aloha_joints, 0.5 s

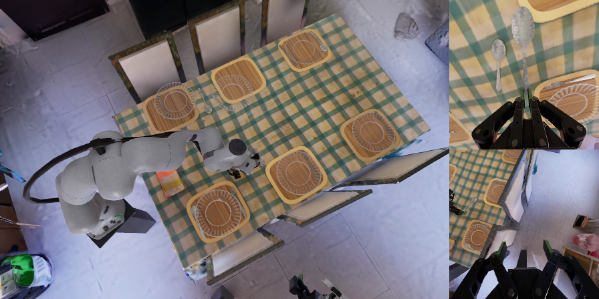R joints -2 -62 -8 -159 -3 125 -7, 354 -440 401, 48 1 -88, 2 -100 -1, 88. L joints -23 30 -8 -107 5 136 1, 545 55 78, -1 -1 -100, -57 -82 1, 11. Camera 282 -116 1412, 22 19 -96, 67 -75 0
[-0.410, 0.528, -0.139, -1.868, 0.082, 2.372, 0.023, 0.13, -0.035, -1.080, -0.146, -2.776, -0.060, 2.186, -0.116, 1.00]

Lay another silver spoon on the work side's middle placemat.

[-0.514, 0.662, -0.103, -1.670, -0.127, 2.397, -0.581, 0.00, -0.035, -1.080, -0.146, -2.776, -0.060, 2.186, -0.116, 1.00]
